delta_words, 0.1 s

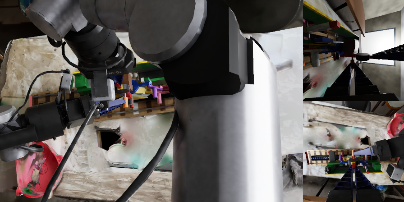R -194 643 229, 2 97 -24, -100 0 -9, 8. L -203 708 201, 85 37 36, 39 -92 4, 12. Camera 855, -16 95 27, 99 17 0

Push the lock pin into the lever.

R right 0 tipaway 0 close 8 L left 1 down 1 away 4 tipaway 0 close 12
